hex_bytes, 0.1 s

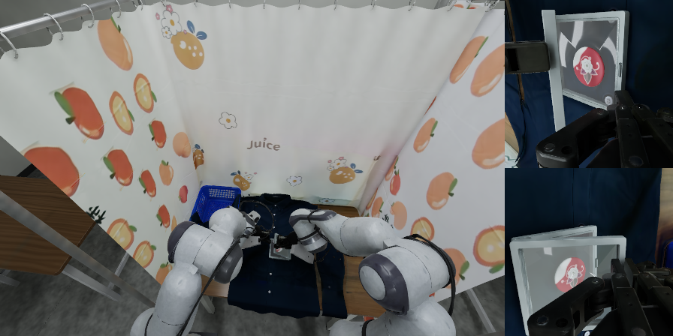R 120 1064 479, -64 77 6, -76 -64 10, 7. L 84 1129 537, 66 75 -8, -74 66 10, 1. Camera 1152, 0 71 70, 100 1 0

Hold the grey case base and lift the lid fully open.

7FE8018077F67FF800FFE80380C7E1800800800FF5
